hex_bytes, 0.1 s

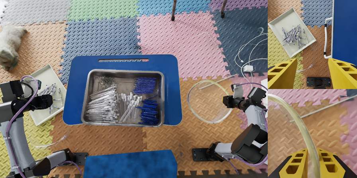R 492 1021 318, -19 83 53, 98 17 9, 14. L -478 785 254, -2 89 46, 100 0 4, 59. Camera 871, -5 93 35, 100 5 0

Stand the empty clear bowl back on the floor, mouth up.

8008008007F77F57FEFF18008008008008008005BF
